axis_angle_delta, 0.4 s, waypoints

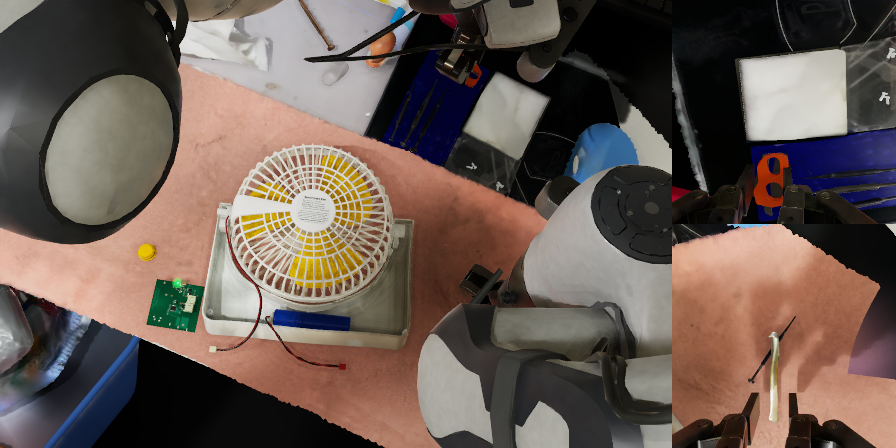R 396 -81 30, 0 0 -100, -30 -95 0, 27. L 680 43 17, 0 0 -100, -97 25 0, 27. Camera 153 48 867, 34 8 -94, 32 -95 4

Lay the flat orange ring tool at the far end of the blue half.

right rotation: 0.74 -0.18 -0.65 0.1; gripper: 2.8
left position: -0.2 0.1 0.3; rotation: 0.41 0.12 0.90 0.3; gripper: 0.0
